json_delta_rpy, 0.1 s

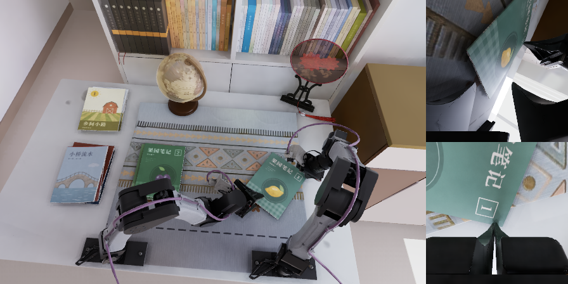R 326 -391 18, 12 32 -94, 95 -31 2, 0. L 210 -190 32, 59 -61 -53, 38 -37 85, 55. Camera -100 -35 966, 50 2 -87, 7 -100 2

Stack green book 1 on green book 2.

{"left": {"position": {"x": 0.6, "y": -1.0, "z": 0.4}}}
